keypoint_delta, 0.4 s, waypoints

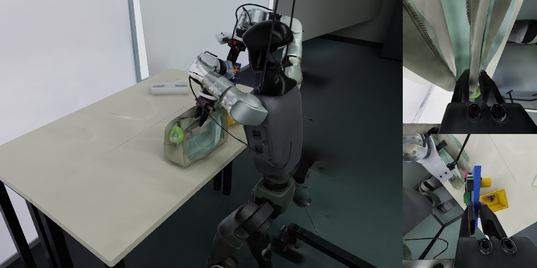R 110 467 1284, -33 94 -10, -30 0 95, 8. L -5 620 1106, -31 92 -23, 74 8 -67, 13. Camera 760, 0 52 86, 100 0 0

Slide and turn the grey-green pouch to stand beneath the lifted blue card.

R500500500498500507502500492 L500500500529503475471497527
